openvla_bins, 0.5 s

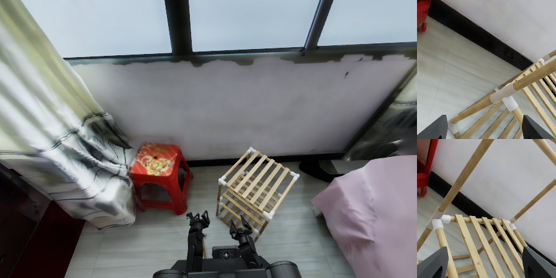R 162 458 1075, -20 -63 75, 77 -57 -27, 62. L -39 466 1181, 20 -44 87, 79 -46 -41, 61. Camera 1528, -1 -69 -73

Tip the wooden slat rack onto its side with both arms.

134 113 114 137 164 105 159 169 144 132 129 158 104 157
